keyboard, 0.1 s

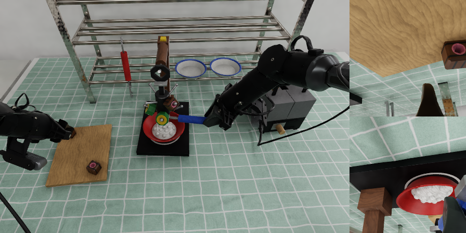R 88 420 389, -53 84 13, -25 0 -97, 20. L -304 443 380, 13 80 58, -93 -10 35, 41. Camera 528, 0 72 69, 100 1 0

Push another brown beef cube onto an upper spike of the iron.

R> x20 L> a3 f3 w1
